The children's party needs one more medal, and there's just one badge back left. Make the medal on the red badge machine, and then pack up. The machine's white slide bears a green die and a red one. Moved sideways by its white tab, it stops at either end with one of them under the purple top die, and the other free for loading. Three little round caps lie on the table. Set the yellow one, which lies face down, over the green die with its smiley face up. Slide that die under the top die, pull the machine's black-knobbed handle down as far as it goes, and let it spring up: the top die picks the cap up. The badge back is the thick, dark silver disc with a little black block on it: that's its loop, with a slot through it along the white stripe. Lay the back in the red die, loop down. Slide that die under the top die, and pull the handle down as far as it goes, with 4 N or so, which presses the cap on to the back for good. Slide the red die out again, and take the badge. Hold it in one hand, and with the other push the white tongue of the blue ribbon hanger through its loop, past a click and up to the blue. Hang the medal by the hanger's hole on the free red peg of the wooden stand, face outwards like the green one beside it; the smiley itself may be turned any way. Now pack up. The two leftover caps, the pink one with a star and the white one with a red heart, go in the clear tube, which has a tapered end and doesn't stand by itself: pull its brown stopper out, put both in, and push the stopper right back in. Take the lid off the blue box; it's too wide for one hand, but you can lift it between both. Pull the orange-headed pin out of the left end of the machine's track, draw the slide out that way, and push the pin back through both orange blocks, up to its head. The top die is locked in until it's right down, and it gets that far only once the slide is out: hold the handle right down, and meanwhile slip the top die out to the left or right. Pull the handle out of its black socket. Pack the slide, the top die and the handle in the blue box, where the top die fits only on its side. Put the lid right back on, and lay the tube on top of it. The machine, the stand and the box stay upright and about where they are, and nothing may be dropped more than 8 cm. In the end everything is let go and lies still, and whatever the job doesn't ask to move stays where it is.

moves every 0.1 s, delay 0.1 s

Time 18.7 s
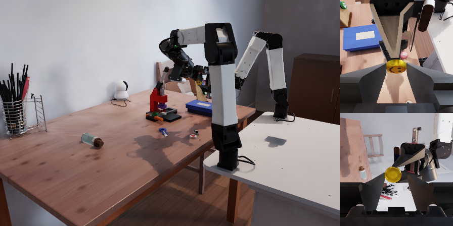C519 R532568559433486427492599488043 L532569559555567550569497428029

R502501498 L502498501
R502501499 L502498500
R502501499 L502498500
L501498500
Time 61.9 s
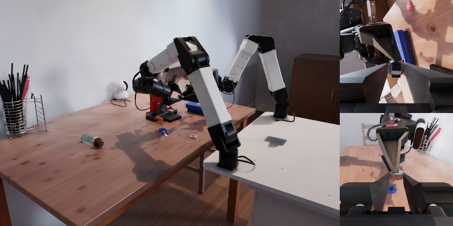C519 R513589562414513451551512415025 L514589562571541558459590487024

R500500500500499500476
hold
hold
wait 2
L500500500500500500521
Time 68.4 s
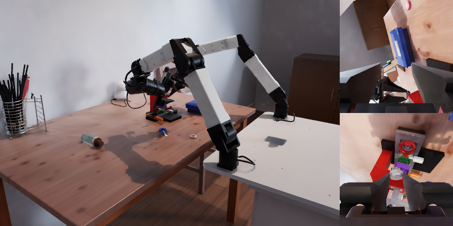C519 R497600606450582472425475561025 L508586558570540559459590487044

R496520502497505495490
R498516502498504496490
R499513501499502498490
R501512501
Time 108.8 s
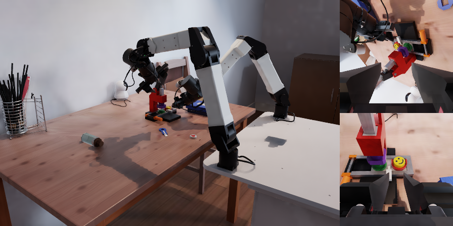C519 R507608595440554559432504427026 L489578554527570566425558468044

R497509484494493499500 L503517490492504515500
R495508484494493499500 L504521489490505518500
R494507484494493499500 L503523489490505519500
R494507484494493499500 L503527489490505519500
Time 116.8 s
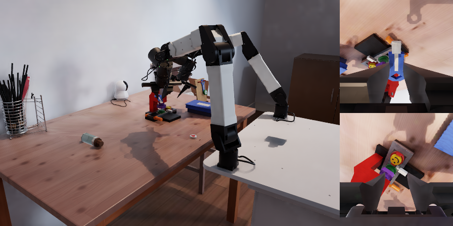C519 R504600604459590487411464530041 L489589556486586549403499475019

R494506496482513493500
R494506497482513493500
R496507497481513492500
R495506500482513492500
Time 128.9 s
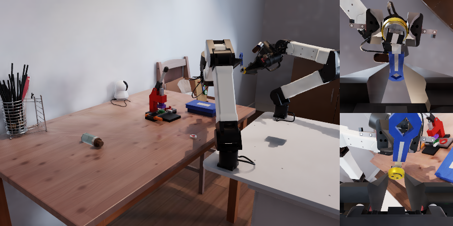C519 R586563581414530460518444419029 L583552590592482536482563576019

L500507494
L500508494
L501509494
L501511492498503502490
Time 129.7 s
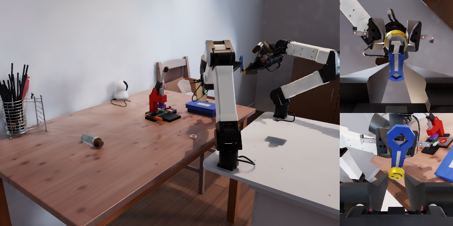C519 R586564581414531460518444419029 L583556587591483536482563576019

L501507494
L501510492
L501510492499503501490
L500500500500500500490
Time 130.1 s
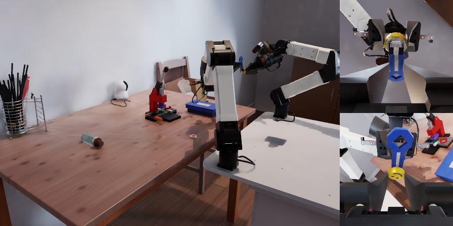C519 R586563581414530460518443420029 L583556586590481538481561577019

L500500500500500500490
hold
L501503498
L501503498
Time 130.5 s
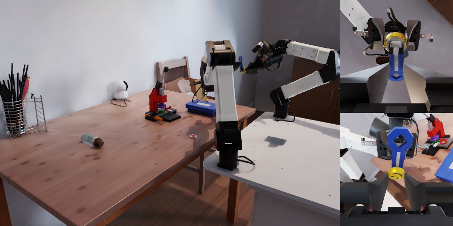C519 R586563581413530460518444419029 L582555587590480539480561577019

L501501500
L501497503
L501498503499501500521
L500499502500500500521
L500500501500500500517
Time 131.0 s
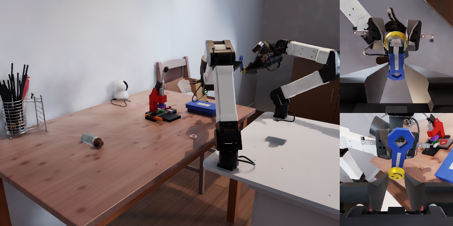C519 R586563581413530460519444419029 L583555587590481538481561577037

hold
hold
hold
hold
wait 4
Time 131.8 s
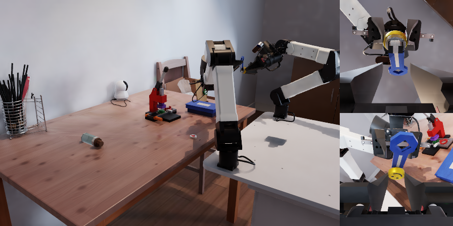C519 R586563581413530460518444419029 L583555587591481538481561577039

R507504505501500497490 L494499499
R514508510502500495490 L487498498
R511513513505498490490 L481499489498500499500
R504515516508497487490 L476500480495499499500
R498517521511500486490 L486502469492499499500
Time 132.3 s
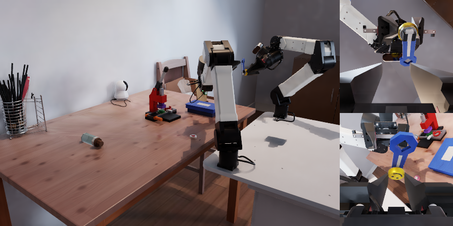C519 R589567587418543462510445417029 L577556584590482539481564574039

R496517521510502486490 L497502464491498498500
R496513518507504489490 L503504467492499498500
R494513518506505490490 L508506470492498498500
R493513519507506490490 L513507470491497499500
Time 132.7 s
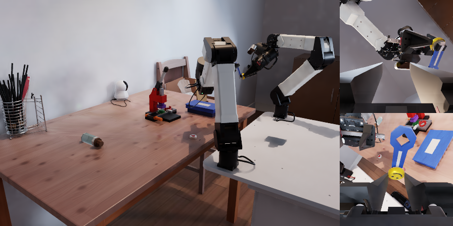C519 R588573593425559469500454411029 L576558570589485543481572566039

R492512519508506490490 L515506472492497499500
R491512520508508491490 L515507473492497500500
R489513520509509492490 L516509471491496500500
R489513520508509493490 L516508472491497500500
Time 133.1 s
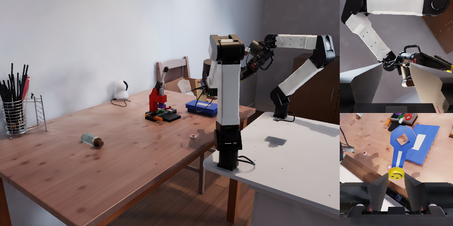C519 R585578599431569479490463408029 L582560560588489546480579558039

R486515523510512493490 L509505485495497500500
R482517526512514493490 L502502496
R478517530513517495490
R476516532514518497490 L499498500
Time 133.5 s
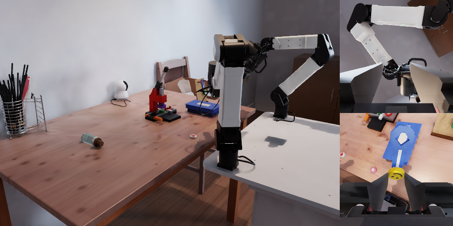C519 R579586607438578500473479406029 L586562554587492548479583552039

R475515533514519500490 L499498500
R474513533514519502490 L499498500
R482506523509513503490 L500498500
R482505523508513505490
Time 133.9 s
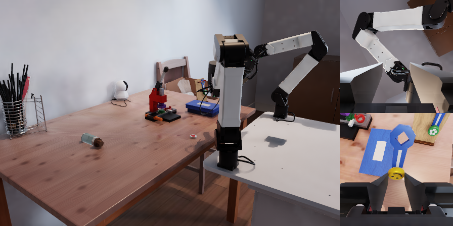C519 R572593617442578524455494411029 L585562554587492549478582553039

R478509526509514506490
R482507522508512505490
R481505524508512507490
R478508527509514508490
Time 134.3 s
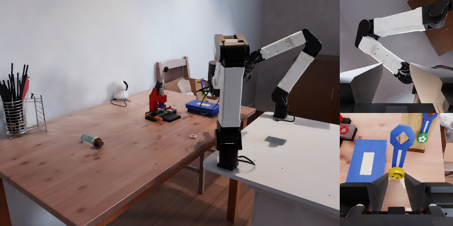C519 R566597623443574536445498416029 L585561554587492549478582553039

R482507523508512507490
R483502522507510507490
R483502521505508506490
R485503519504507505490
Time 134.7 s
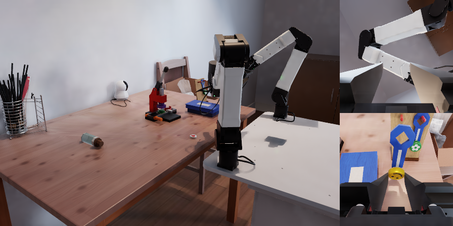C519 R560602631444567549435502424029 L585561554587492549478582553039

R488500516504506505490
R489498514503504504490
R490498512502503503490
R491498511501502502490
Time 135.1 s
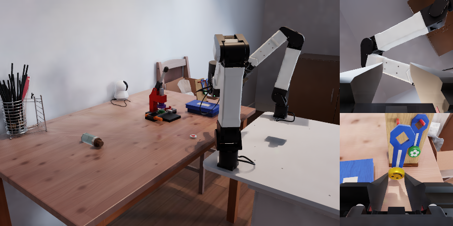C519 R556603635444564553432501426029 L585561554587492549478582553039

R492499509
R492499508
R492500508
R492499508
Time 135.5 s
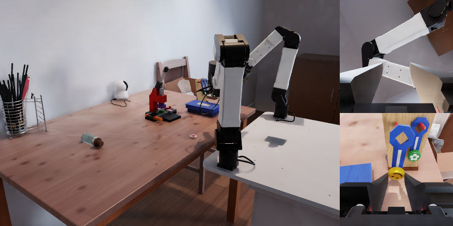C519 R554604637444564553432501427029 L585561554587492549478582553039

R494499506
R496498504
R498498503
R498498503
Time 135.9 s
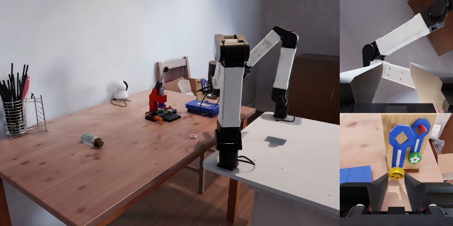C519 R553604638444564553432501427029 L585561554587492549478582553039

R498498503
R498498502
hold
hold
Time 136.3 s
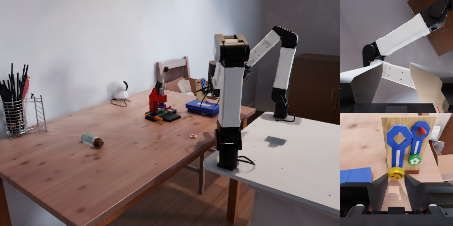C519 R552604639444563553432501427029 L585561554587492549478582553039

hold
hold
L490502498500497501500
L480505495499493502500
L470507493498489504526
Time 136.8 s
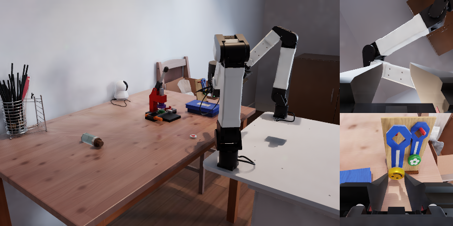C519 R552604639444563554431501427029 L583562553585493552475582552039

L465508493498487505526
L468508494498487504515
L468508494497487504500
L465507493497487505500
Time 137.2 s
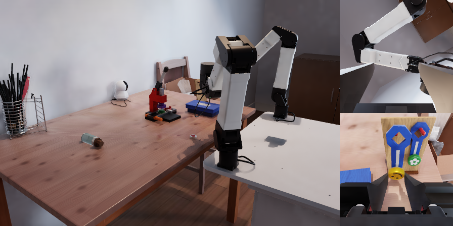C519 R553604639444563554431501427029 L570564550575499566463581544065

L467506494497488505500
L468507493496489505500
L465507492496488505500
L468506492496489505500
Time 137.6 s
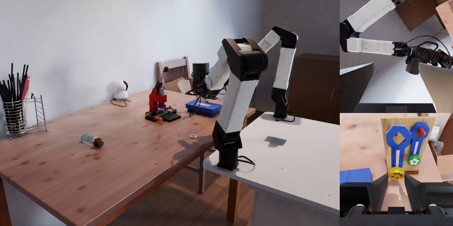C519 R553604639444563554431501427029 L558566548564505577452580535065

L469506491496490506500
L466504491496489506500
L469503492496490506500
L469503492495490506500
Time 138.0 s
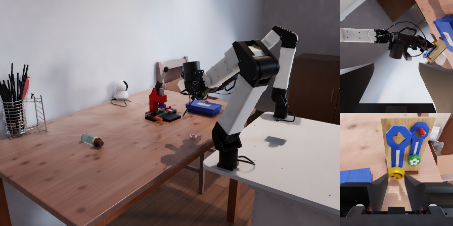C519 R552604639444563554431501427029 L543568545548515586440577520065

L465504491495489506500
L467504491495490506500
L467503491495490506500
L465503491494490507500
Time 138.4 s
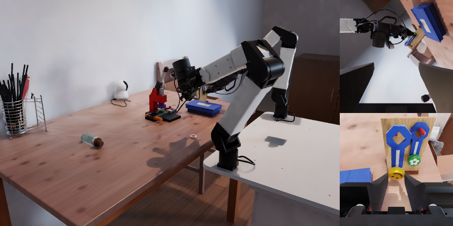C519 R552604639444563554431501427029 L532569542536523591433574508065

L467503492494490506500
L467504491493490506500
L464504490493490507500
L465503491493491507500
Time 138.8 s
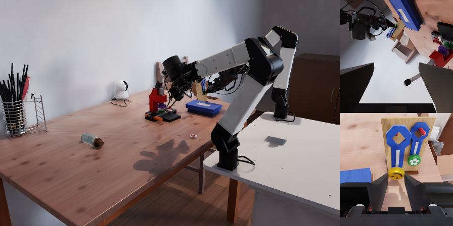C519 R552604639444563554431501427029 L519570539521532592428569493065

L466504491492492506500
L464504490492491506500
L465504490492491506500
L464505490491491506500
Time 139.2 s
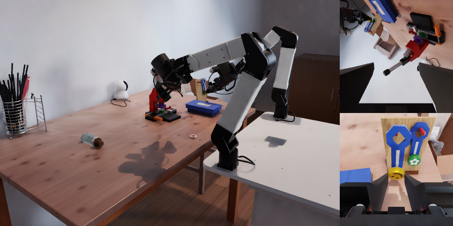C519 R552604639444563554431501427029 L503572535505544589424560475065

L463505490491492505500
L464505490491492505500
L464506490490492505500
L463506490489492505500
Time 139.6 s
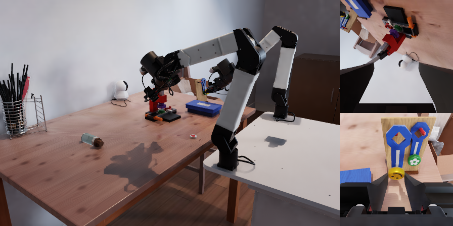C519 R552604639444563554431501427029 L491574532494554584424552461065

L462508489489493504500
L463509489489493503500
L463509489489493503500
L463509489489493503500
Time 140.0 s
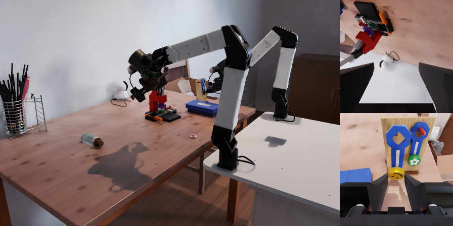C519 R552604639444563554431501427029 L476577529484565574426542447065

L477506493493496502500
L477508493493497501500
L471509492491496501500
L464512490489494501500
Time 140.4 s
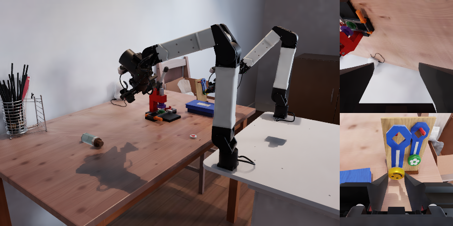C519 R552604639444563554431501427029 L464581526477573564428531438065

L477508492493496501500
L478509492493497500500
L472511492491496500500
L465516489489495499500
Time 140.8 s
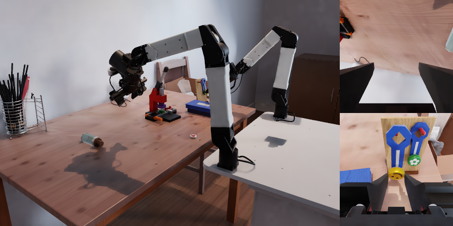C519 R552604639444563554431501427029 L453585523473580554431523431065

L478511492493497499500
L479512492493497499500
L473514492491497499500
L467519490489496498500
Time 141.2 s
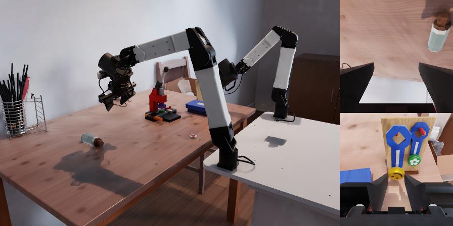C519 R552604639444563554431501427029 L445588521471584545433516427065

L480514492493497498500
L481514492494498497500
L474516492492498497500
L469523489490497497500
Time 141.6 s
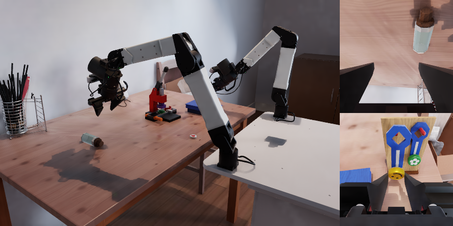C519 R552604639444563554431501427029 L435594518471589535436509424065

L482517492493498497500
L486517493495498497500
L484518494495498497500
L483522494494498497500
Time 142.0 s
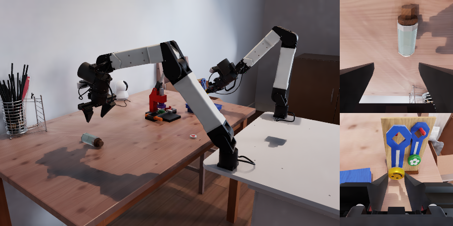C519 R552604639444563554431501427029 L426600516472592526437503422065

L488519494495499497500
L494516497498499498500
L499515498
L499515499
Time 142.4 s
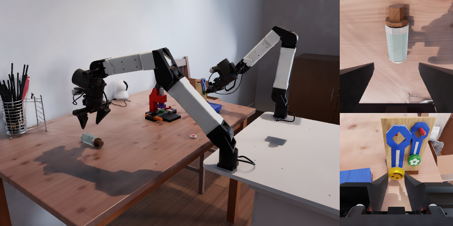C519 R552604639444563554431501427029 L423607514474594521438500422065

L498513499
L498511499
L498511499
L498511500
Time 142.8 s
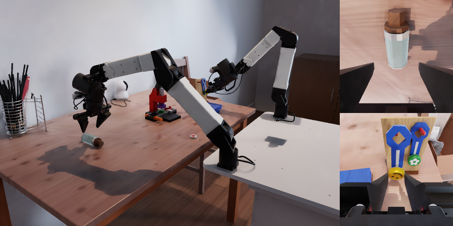C519 R552604639444563554431501427029 L422609514474594521438500421065

L499511500
L499509500
L499506500
L499504500
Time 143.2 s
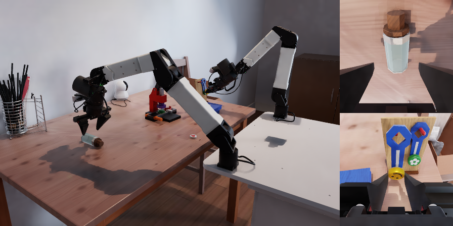C519 R552604639444563554431501427029 L422612514474594521438500421065

L499504500
L499504500
L499504500
L500503500
hold
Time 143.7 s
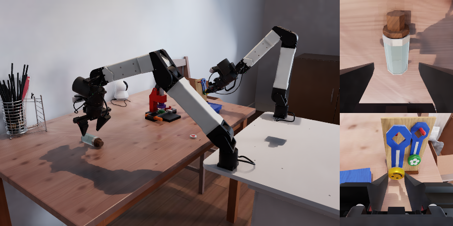C519 R552604639444563554431501427029 L422613514474594521438500421065

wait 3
R499501503
R498502505
R497502507
R498501505
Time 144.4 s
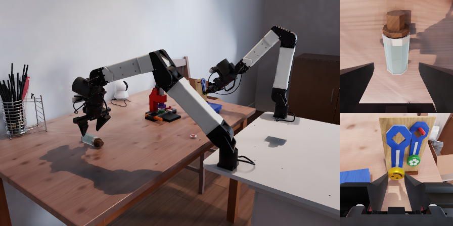C519 R552604640445563554431501428029 L422613514474594521438501421065

R497501504
R495501505
R495501504
R495501504
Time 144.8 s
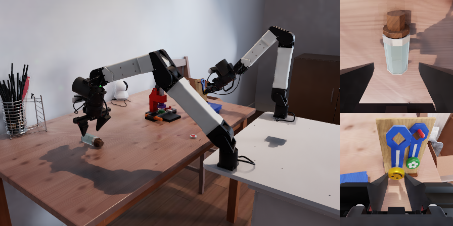C519 R551605642445563554431501428029 L422613514474594521438501421065

R495501505
R496501504
R496501504
R495502504
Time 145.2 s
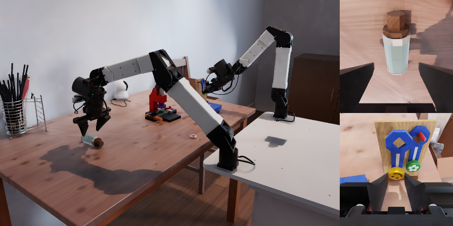C519 R550605643445563554431501428029 L422613514474594521438501421065

R496501504
R495501504
R495502504
R496501504
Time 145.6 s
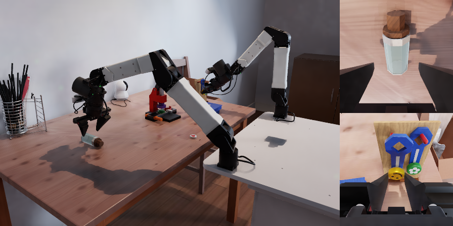C519 R548606645444563554431501428029 L422613514474594521438501421065

R498500502
R499499501
hold
hold
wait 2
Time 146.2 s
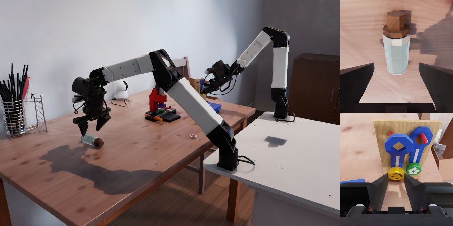C519 R547606645444563554431501427029 L422613514474594521438501421065

hold
hold
R504498496
R507496493
R507497493
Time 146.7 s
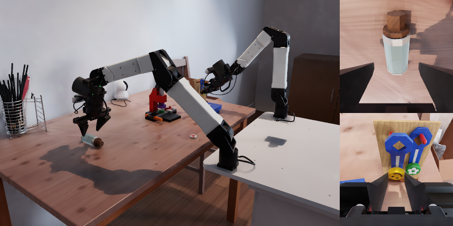C519 R548606645444563554431501427029 L422613514474594521438501421065

R507500492
R508502491
R508501491
R506501494
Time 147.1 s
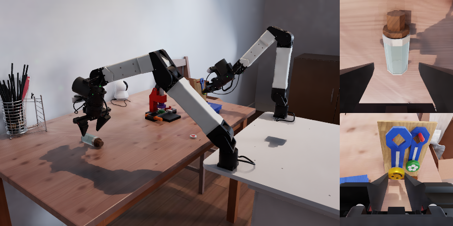C519 R550604642443562554432501427029 L422613514474594521438501421065

R503501493
R501501492
R500501491
R501501495
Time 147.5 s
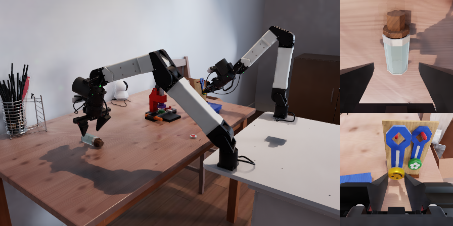C519 R549604640443562554432501427029 L422613514474594521438501421065

R502502497
R502501499
R502501499
R502501499
R502501499
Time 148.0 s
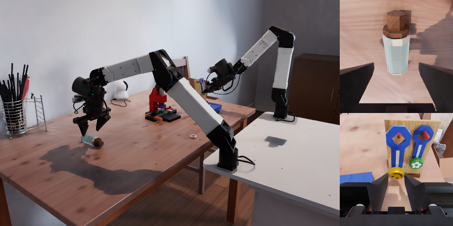C519 R549604640443562554432501427029 L422613514474594521438501421065

R501501499
hold
hold
hold
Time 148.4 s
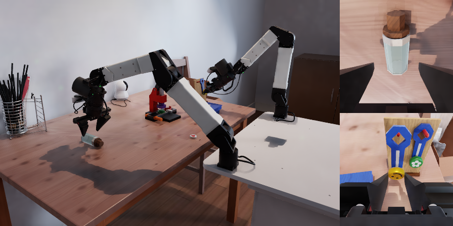C519 R550604639444563554431501427029 L422613514474594521438501421065

R498500500
R496500501
R495502503
R496504504
R496503505
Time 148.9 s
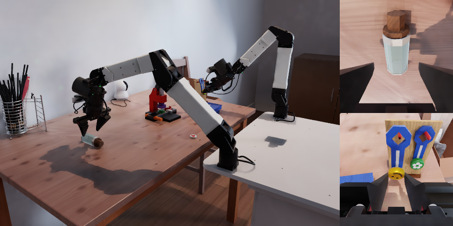C519 R548604640444563554431501427029 L422613514474594521438501421065

R495501506
R495501505
R495502505
R496502503
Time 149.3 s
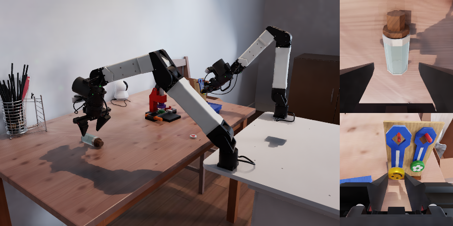C519 R547605642445563554431501428029 L422613514474594521438501421065

R498502501
hold
hold
hold
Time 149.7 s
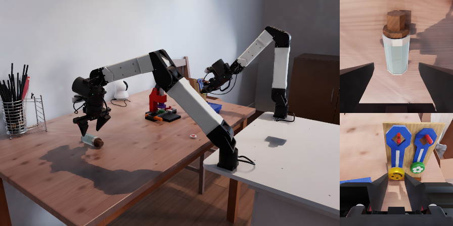C519 R546605642444563554431501428029 L422613514474594521438501421065

hold
hold
hold
hold
hold
